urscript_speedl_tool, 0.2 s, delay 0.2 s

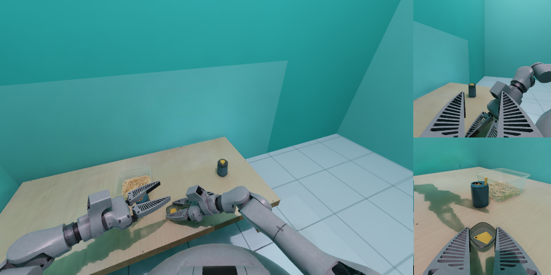R -160 667 442, -83 51 23, 26 0 96, 55. L -168 483 393, 79 9 61, 61 0 -79, 74. Base. Camera 684, -1 54 84, 100 1 0

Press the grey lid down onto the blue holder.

speedl(in_tool([0.025, -0.002, -0.004, 0.00, 0.01, -0.01]), a=5) # right
rq_move(156) # right
speedl(in_tool([0.000, 0.000, 0.000, 0.00, 0.00, 0.00]), a=5) # left
rq_move(97) # left
set_base([0.000, 0.000, 0.00])
